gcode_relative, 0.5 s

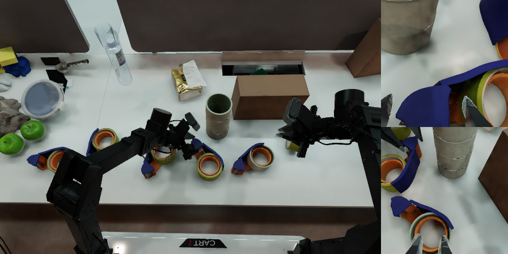R 332 -243 209, 29 64 -71, 90 -43 -2, 16. L 367 13 58, 18 -74 -64, -87 -42 24, 57. Camera -2 5 852, 48 3 -88, 2 -100 -3

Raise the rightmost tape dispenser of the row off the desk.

T1 G91 G1 X0.0 Y0.0 Z0.0 A0.0 B0.0 C0.0 S14.8
T2 G91 G1 X-4.9 Y18.1 Z27.0 A1.4 B1.1 C4.6 S57.9
